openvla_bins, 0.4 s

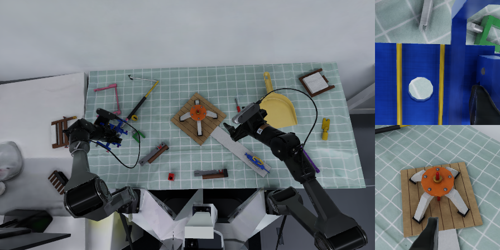R 171 -26 830, -45 -36 82, 76 -63 14, 84. L -306 43 990, 23 12 97, 89 37 -26, 14. Camera 1062, -6 -30 -95

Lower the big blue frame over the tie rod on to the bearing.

128 128 128 128 128 128 217 157 92 125 124 124 136 0
